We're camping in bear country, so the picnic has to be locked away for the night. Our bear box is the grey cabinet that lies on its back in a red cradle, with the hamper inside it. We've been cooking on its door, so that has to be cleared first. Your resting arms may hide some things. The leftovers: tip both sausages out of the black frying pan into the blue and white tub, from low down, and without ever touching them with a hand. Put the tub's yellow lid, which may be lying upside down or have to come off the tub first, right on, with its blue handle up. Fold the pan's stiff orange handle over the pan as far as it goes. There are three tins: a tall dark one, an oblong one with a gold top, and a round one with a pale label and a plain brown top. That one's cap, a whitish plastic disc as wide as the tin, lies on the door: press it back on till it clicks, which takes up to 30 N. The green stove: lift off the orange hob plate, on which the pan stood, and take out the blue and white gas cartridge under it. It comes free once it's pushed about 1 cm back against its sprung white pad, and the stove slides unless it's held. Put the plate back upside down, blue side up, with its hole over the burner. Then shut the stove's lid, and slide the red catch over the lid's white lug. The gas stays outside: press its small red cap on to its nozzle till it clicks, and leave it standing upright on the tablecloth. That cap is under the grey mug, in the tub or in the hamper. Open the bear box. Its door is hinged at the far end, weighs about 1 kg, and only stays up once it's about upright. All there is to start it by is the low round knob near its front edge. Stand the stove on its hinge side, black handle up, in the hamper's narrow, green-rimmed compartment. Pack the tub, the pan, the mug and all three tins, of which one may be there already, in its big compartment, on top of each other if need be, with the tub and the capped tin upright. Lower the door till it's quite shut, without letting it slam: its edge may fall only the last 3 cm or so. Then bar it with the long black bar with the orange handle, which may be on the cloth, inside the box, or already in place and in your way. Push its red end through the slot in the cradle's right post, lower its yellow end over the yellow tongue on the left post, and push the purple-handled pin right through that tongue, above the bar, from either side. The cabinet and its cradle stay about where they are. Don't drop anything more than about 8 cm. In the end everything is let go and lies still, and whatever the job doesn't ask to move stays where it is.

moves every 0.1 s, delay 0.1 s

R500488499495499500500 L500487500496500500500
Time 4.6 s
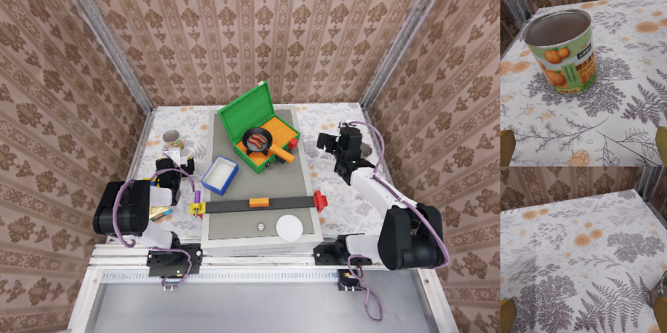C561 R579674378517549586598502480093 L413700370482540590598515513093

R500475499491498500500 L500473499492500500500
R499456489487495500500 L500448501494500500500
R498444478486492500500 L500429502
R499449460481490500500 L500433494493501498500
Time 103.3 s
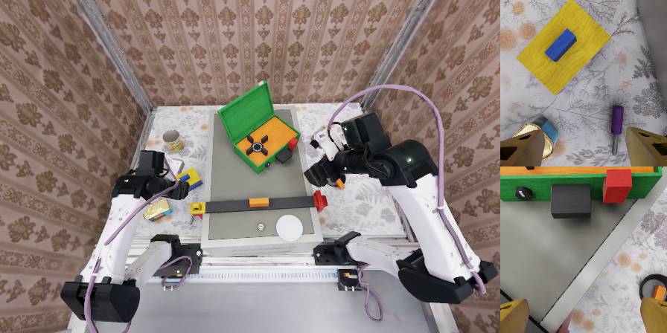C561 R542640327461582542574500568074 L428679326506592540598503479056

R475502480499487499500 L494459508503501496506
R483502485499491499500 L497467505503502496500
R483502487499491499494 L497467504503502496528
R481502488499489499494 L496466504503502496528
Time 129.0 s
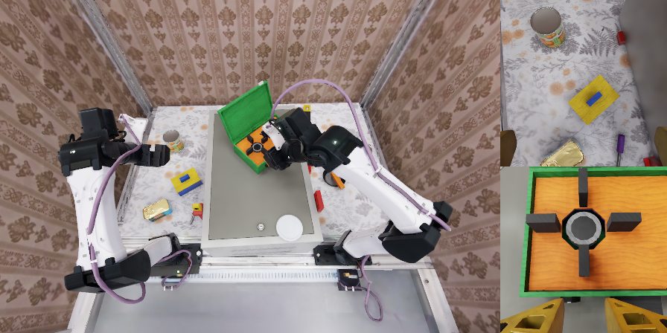C561 R510644339459579545574499568027 L418641339508582557599500487092

R485502517504500505500
R486504516503500504500
R487507515502500503500
R487508515
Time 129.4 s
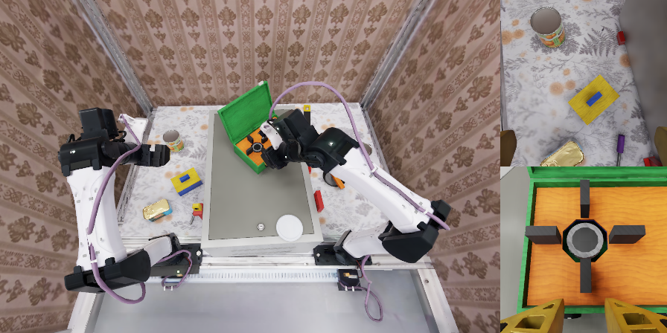C561 R508645341457577547573499568027 L418641339508582557599500487092

R487509515
R487510515
R488509514500501502500
R490507512
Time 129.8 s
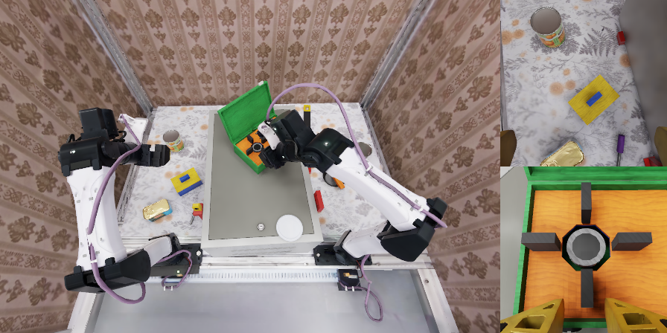C561 R507647342457577547573499568027 L418641339508582557599500487092

R491504511
R492503510
R492503510
R492503510
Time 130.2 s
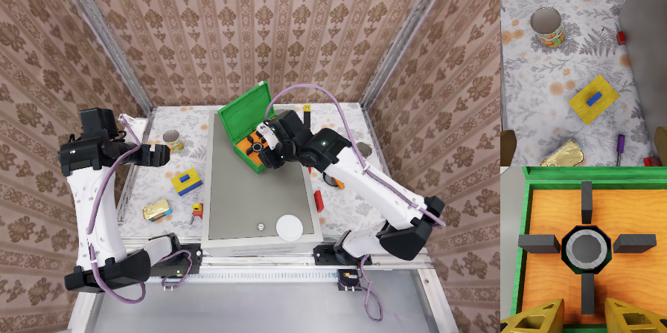C561 R506648343457577547573499568027 L418641339508582557599500487092

R493502509
R496501506
R499499504
R500498501
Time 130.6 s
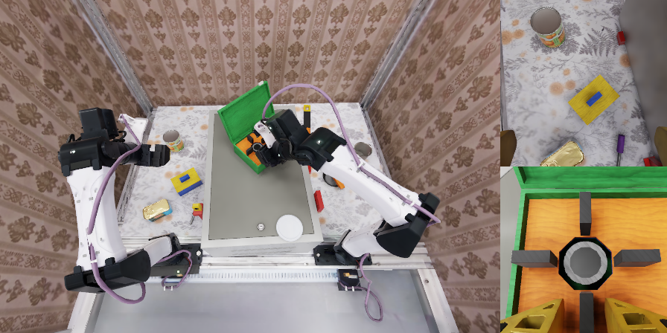C561 R505649345457577548573499568027 L418641339508582557599500487092

hold
hold
hold
R500500499499500500474
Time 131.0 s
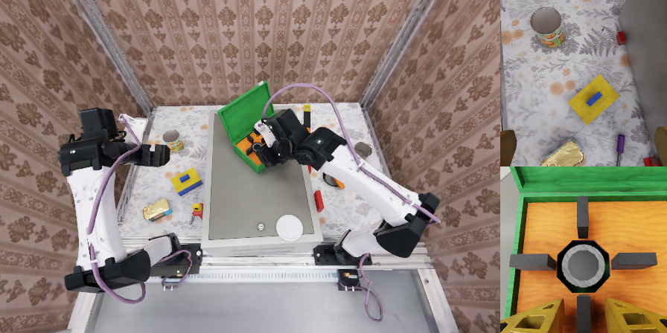C561 R505648346457576548574499568027 L418641339508582557599500487092

R500500499499500500474
R500500499499500500492
R500500499500500500493
R501500500500500500493
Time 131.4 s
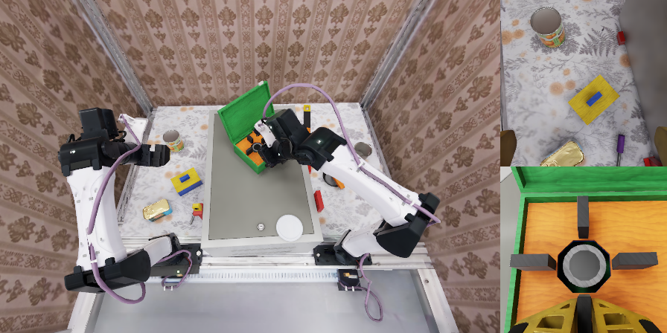C561 R504648345456576548574500568008 L418641339508582557599500487092

R501500500500500500493
R501495500499500499493
R501490501499500498493
R501481500
R502473499499500498493
R498464487501498499493
R494460474501496500493
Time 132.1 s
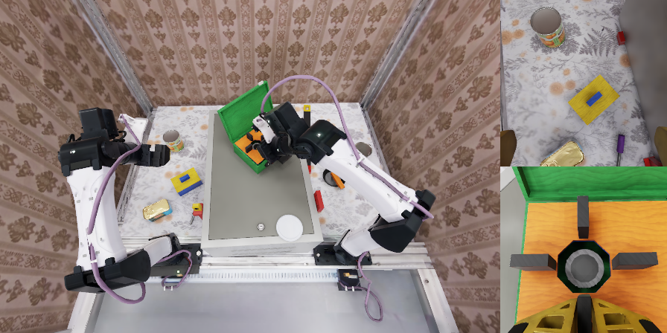C561 R504643346457577547574500567008 L418641339508582557599500487092

R493470461500494499493
R491480455499492498493
R493488455499492497493
R500490470501496497493
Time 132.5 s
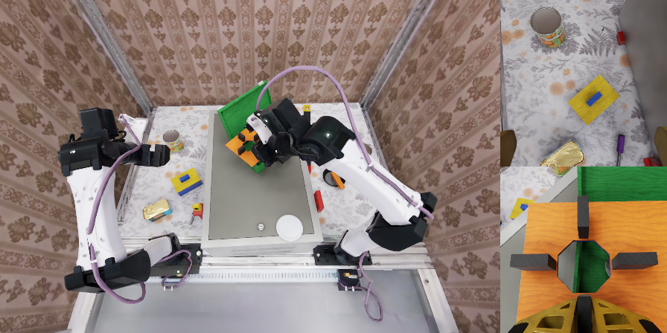C561 R498634335451576542567502574008 L418641339508582557599500487092

R500487471503496499493
R498486468504495500493
R495484459504492501493
R500483469504495501493
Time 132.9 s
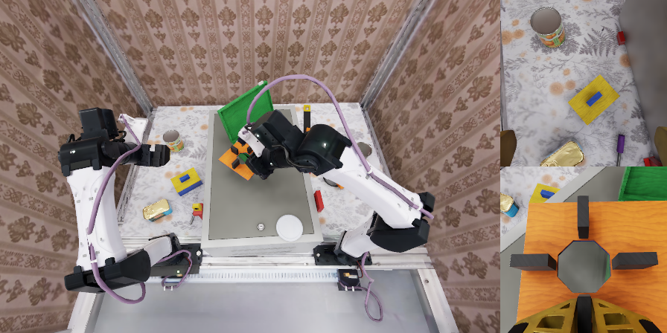C561 R494634325450578536561502579008 L418641339508582557599500487092

R502483470504495502493
R501484468504494502493
R497485460505492503493
R501485470504494503493
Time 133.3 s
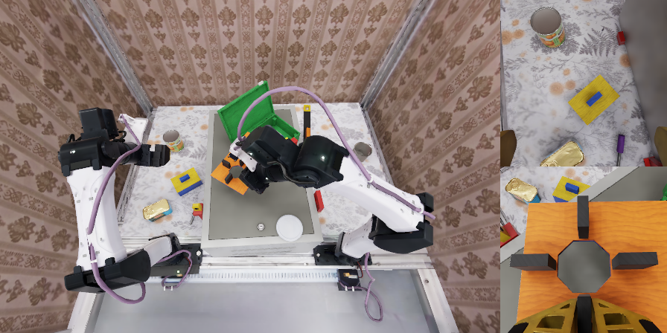C561 R490634314446578531553502585008 L418641339508582557599500487092

R502489472504494504493
R500494471504493504493
R494497463505491505493
R491504464505490506493
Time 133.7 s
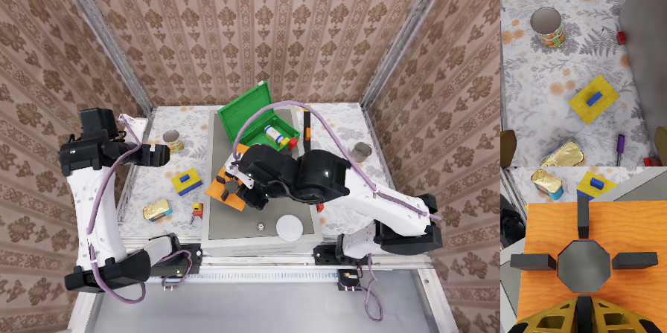C561 R488634302443578525543503590008 L418641339508582557599500487092

R492511472505492507493
R494516478504493507493
R494504488504496508493
R493501492504497508493
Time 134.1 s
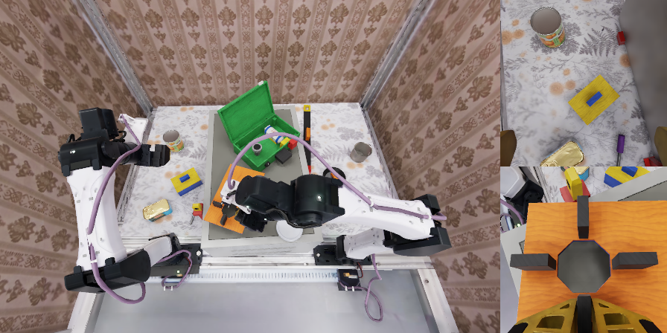C561 R486644292443580518533502594008 L418641339508582557599500487092

R494501494504498508493
R497506493504498506493
R498505493504498506493
R497499496504498507493
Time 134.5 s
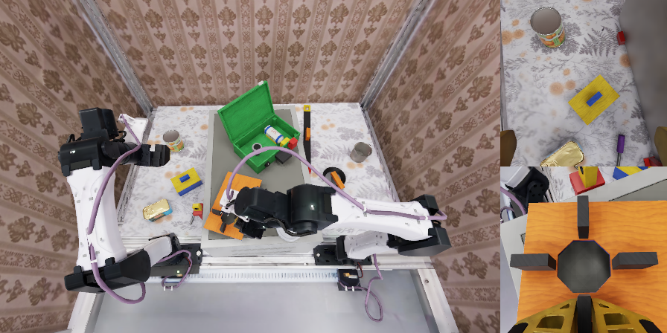C561 R485651289442580517530502595008 L418641339508582557599500487092

R498496499504499507493
R498493500504500507493
R499494500504500506493
R500496500504500505493
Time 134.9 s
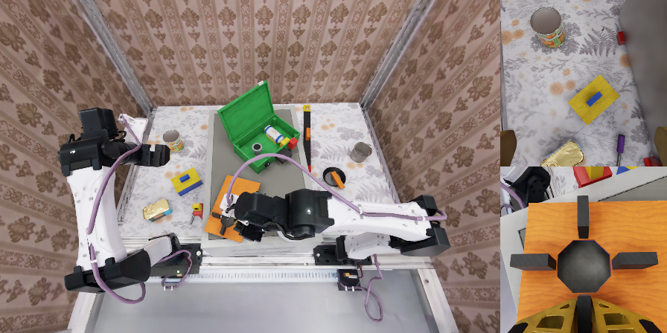C561 R485654288441579516529502596008 L418641339508582557599500487092

R501498500503500504493
R501500500503500503493
R502502500503500502493
R502502500503500501493
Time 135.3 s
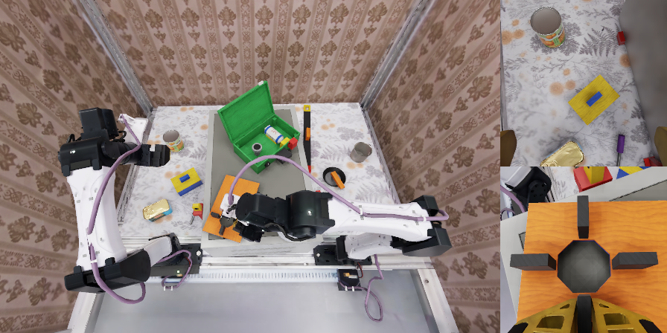C561 R484654288439577517529502596008 L418641339508582557599500487092

R503501499
R504501499
R504501499
R504501499
R504501499
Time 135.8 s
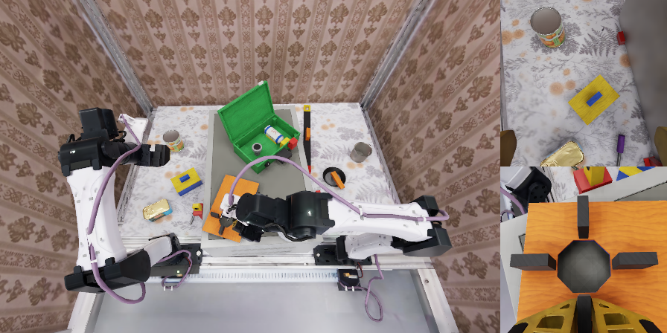C561 R484654288438577517529502596008 L418641339508582557599500487092

R504501499
R504500500
R503500500
R503500500
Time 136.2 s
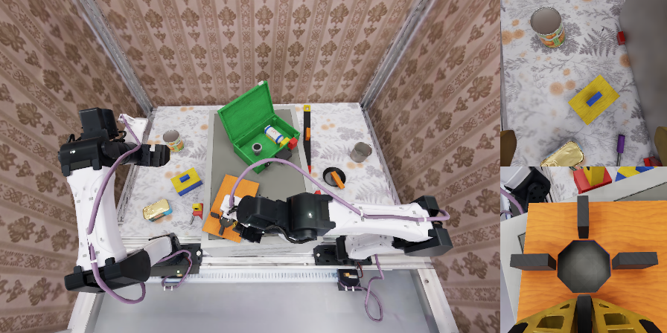C561 R484654288438576519530501596008 L418641339508582557599500487092

R503500500
R503500500
R502500500
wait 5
R501500500500500500519
R501500500500500500519
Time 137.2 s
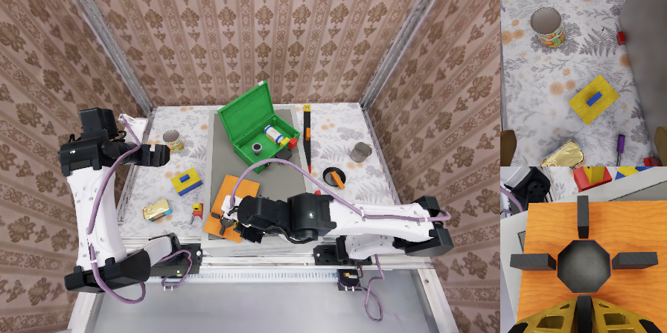C561 R484655288438576519529501596009 L418641339508582557599500487092

R501500500500500500515
R499498501
R498498501
R498498501
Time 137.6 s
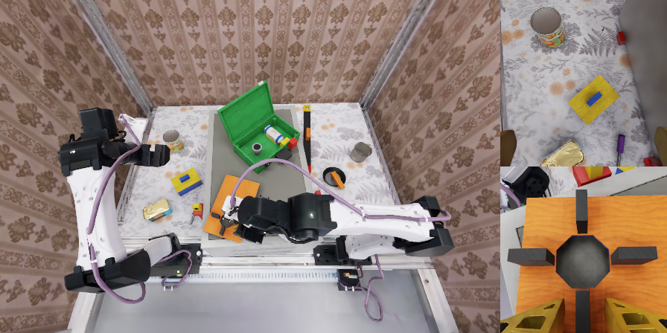C561 R485655288439577519529500596026 L418641339508582557599500487092

R504491499500499499500 L508500502504502496500
R511484497500499498500 L516500504509504492500
R519472502 L527500506513507487489
R524463507500500500500 L536496507516509484489
R522467509 L534492508515508486494
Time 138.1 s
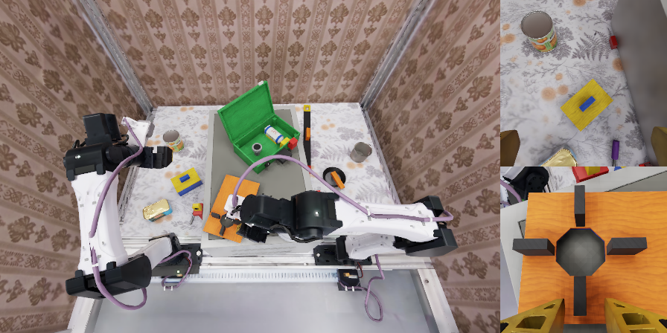C561 R488651288441578519529499596026 L422644339514578561599495484085

R520476520499503498500 L533490510515508486493
R517484528498504496500 L532491511514507486493
R515487534497505496500 L533492510514508486500
R512488534497504496505 L534491509515508485492
